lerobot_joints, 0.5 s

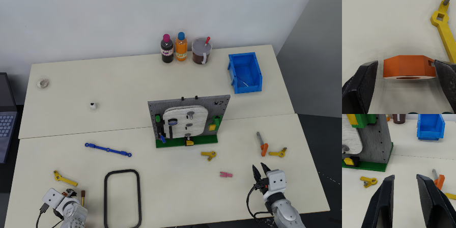R joints 22 -53 -42 -40 71 42 0, 272 -263 179, 93 15 -33, 16 -99 -1, 24. L joints -11 37 35 4 -60 56 46, 252 439 22, 43 57 -70, 81 -59 1, 63. Camera 79 22 1017, 44 -2 -90, -8 -100 -2
{"right_j1.pos": 22.3, "right_j2.pos": -53.3, "right_j3.pos": -42.1, "right_j4.pos": -40.4, "right_j5.pos": 71.5, "right_j6.pos": 42.5, "right_j7.pos": 0.1, "right_grip.pos": 29, "left_j1.pos": -10.7, "left_j2.pos": 37.3, "left_j3.pos": 35.1, "left_j4.pos": 4.3, "left_j5.pos": -60.0, "left_j6.pos": 56.4, "left_j7.pos": 45.6, "left_grip.pos": 76}

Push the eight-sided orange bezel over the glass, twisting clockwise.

{"right_j1.pos": 22.3, "right_j2.pos": -53.3, "right_j3.pos": -42.1, "right_j4.pos": -40.4, "right_j5.pos": 71.5, "right_j6.pos": 42.5, "right_j7.pos": 0.1, "right_grip.pos": 30, "left_j1.pos": -11.1, "left_j2.pos": 37.6, "left_j3.pos": 35.0, "left_j4.pos": 4.6, "left_j5.pos": -60.1, "left_j6.pos": 56.9, "left_j7.pos": 46.0, "left_grip.pos": 41}
